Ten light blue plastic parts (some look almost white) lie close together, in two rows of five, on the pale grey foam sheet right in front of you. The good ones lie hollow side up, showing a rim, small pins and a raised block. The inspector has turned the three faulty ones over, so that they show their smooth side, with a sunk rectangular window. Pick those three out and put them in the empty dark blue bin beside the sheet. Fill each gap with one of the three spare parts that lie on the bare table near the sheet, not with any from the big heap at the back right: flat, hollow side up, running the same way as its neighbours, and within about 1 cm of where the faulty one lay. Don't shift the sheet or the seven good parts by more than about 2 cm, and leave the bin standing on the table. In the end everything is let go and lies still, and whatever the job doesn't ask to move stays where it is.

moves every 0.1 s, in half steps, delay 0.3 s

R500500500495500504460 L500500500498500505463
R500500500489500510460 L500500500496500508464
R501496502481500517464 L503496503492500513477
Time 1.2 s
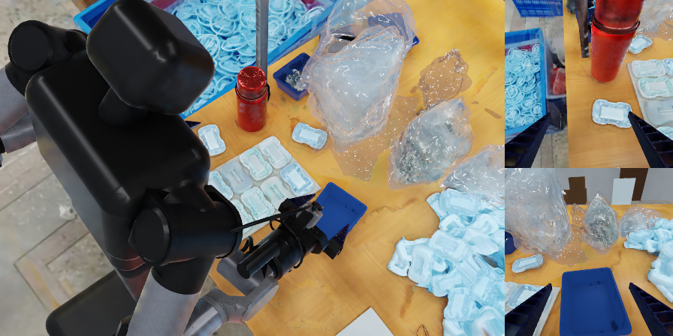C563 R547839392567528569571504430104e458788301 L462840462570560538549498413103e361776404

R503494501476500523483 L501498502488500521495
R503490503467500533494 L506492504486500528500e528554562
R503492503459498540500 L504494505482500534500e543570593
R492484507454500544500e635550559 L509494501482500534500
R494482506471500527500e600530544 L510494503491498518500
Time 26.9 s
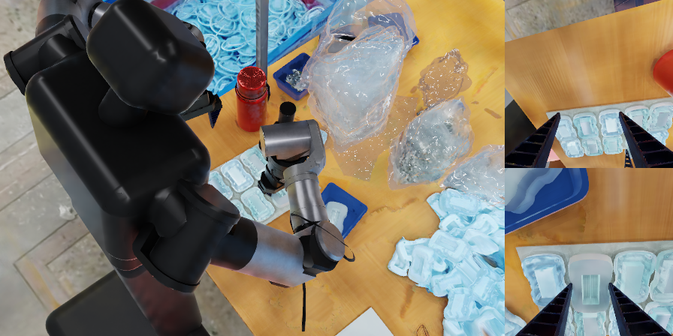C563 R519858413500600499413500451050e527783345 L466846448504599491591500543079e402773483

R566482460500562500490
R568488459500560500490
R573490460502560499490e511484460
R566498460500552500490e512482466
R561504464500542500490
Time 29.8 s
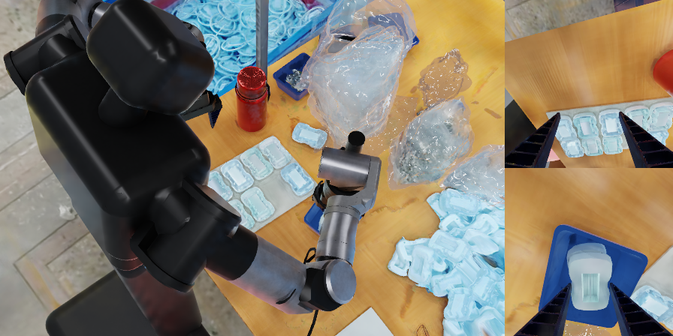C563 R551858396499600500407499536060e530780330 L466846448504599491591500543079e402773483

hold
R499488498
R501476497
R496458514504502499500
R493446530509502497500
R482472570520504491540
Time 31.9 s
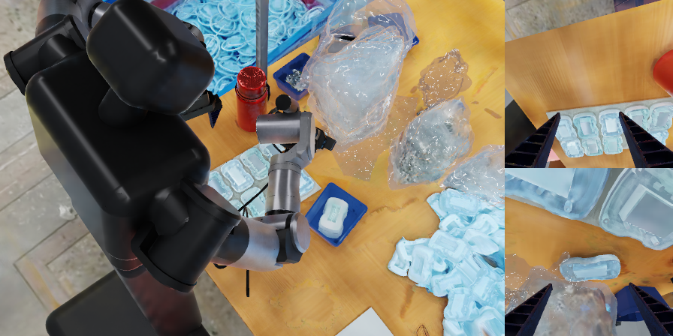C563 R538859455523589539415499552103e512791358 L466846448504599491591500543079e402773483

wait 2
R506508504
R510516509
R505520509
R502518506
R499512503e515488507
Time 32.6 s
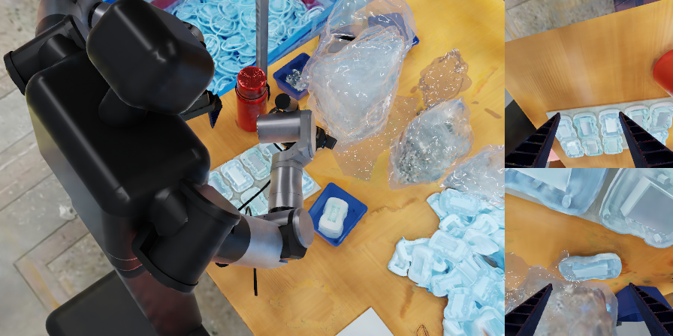C563 R540861456524589539415500552103e513790359 L466846448504599491591500543079e402773483

R497508503e517486507
R504510501
R500514500
R498514501
R496512501
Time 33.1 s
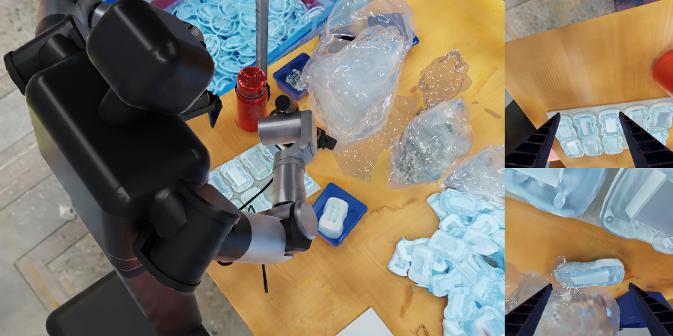C563 R540864457524589539415500552103e515788361 L466846448504599491591500543079e402773483

R498506501499500498473e512490504
R498502501497500499473e517488505
R503498501499498498484
R502500499500500500491
R499500498500500500491
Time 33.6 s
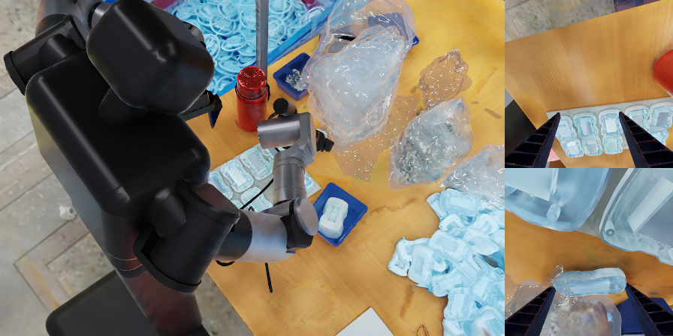C563 R540866457524589538415500552086e515788362 L466846448504599491591500543079e402773483

R497500499500500500491
hold
hold
hold
R497490497
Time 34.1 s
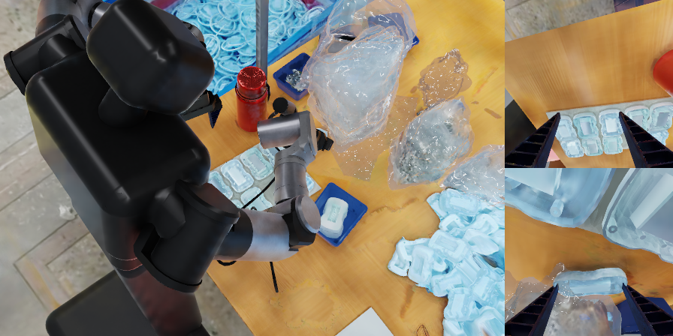C563 R540866457524589538415500552086e516787362 L466846448504599491591500543079e402773483

R495478493
R488458485500502500490
R483442476500506500490
R465450449503520501490
R452464424503530501490
R442488406501536502490
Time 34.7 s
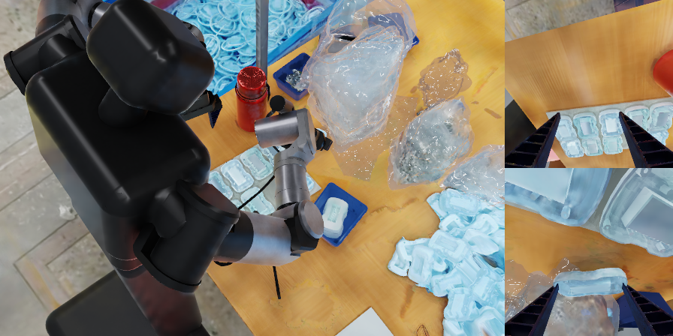C563 R538859453525590537416501554086e516789357 L466846448504599491591500543079e402773483

R442496408502540499490e404560443
R439508403501540502490e378562443
R434514402502544506490
R452516417501534502490
R455516437501522502490e412516459
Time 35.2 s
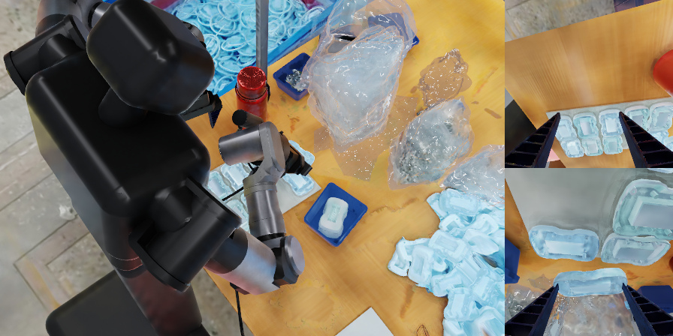C563 R527855432537589528436502577086e506797345 L466846448504599491591500543079e402773483

R473512459501514502490e420512471
R479512476499508504490
R494504489
Re484500497
Re487500498
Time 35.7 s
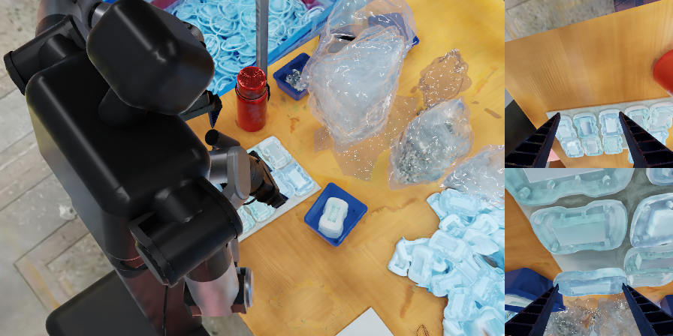C563 R517858415541589519456501590086e485803335 L466846448504599491591500543079e402773483

hold
hold
hold
R501504504
R500510506502498499490
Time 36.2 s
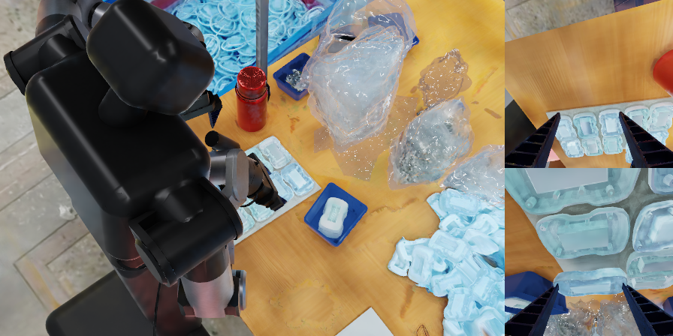C563 R517858414541589519457501590086e481803334 L466846448504599491591500543079e402773483

R501514502e470500500
R501516497e464500500
R498520494
R499514496
R499512498
R499514498
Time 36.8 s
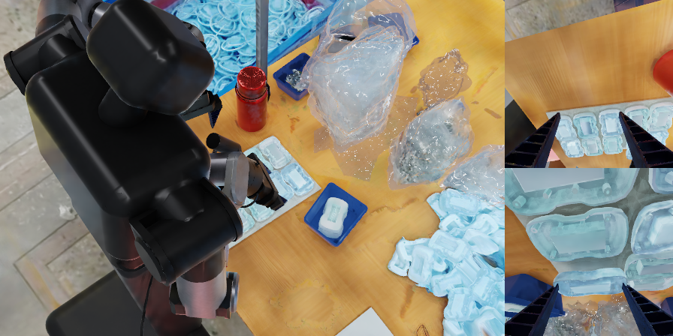C563 R517861415541589520456500590086e477803334 L466846448504599491591500543079e402773483

R499510498498500501518e482500502
R499504498498500501518e480500503
R499502498500500500513
R501502496
R501502496
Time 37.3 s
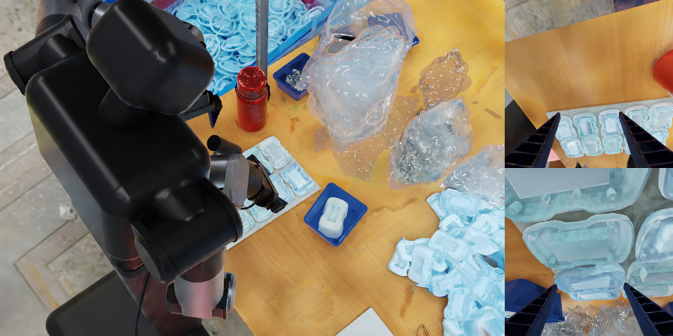C563 R517863416541589520456500590101e476803334 L466846448504599491591500543079e402773483

hold
hold
R499486498
R499468498499498503500
R507450478498492505500
R516436461496488508500
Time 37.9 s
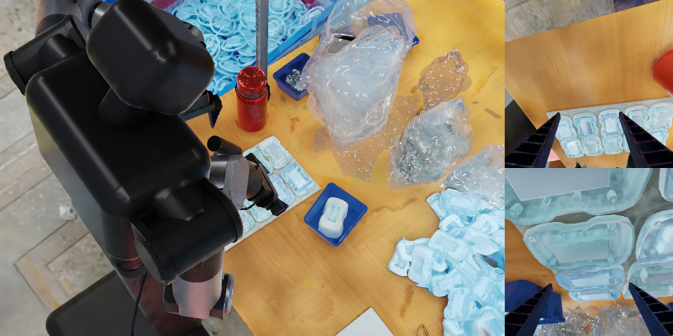C563 R517862415541589520456500590103e476803333 L466846448504599491591500543079e402773483

R530432422492482513500
R536432396491476518500
R542450396492480513500
R536468415494486508500
R524490443496492506500
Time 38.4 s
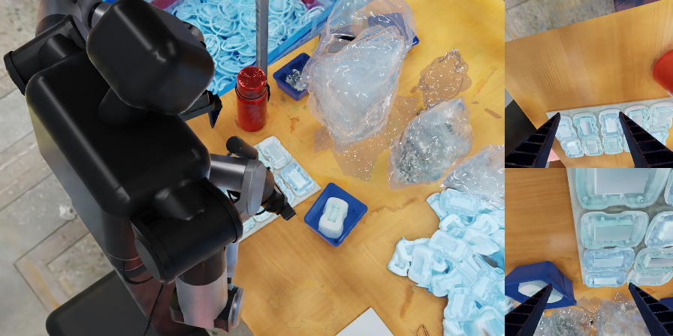C563 R520848400527594519442501581103e481801325 L466846448504599491591500543079e402773483

R517502462
R505504483
R500502494
hold
hold
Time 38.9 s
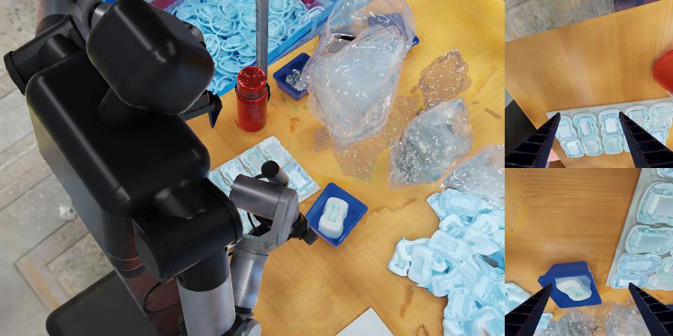C563 R526845387521596518436500577103e487798313 L466846448504599491591500543079e402773483

hold
hold
hold
hold
hold
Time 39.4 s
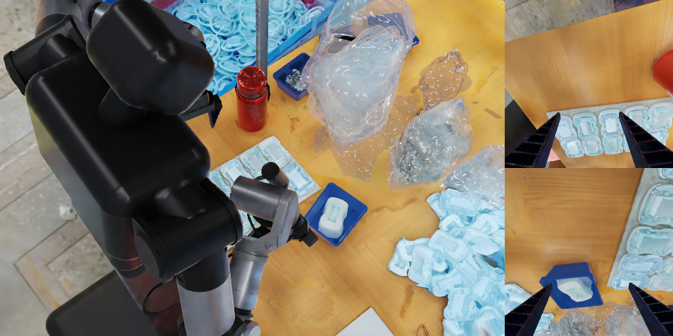C563 R526845386521596518436500577103e486798313 L466846448504599491591500543079e402773483

hold
hold
hold
hold
hold
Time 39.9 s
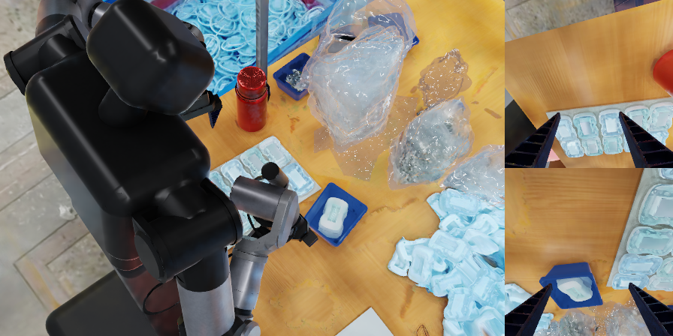C563 R526845386521596518436500577103e486798313 L466846448504599491590500543079e402773483

done
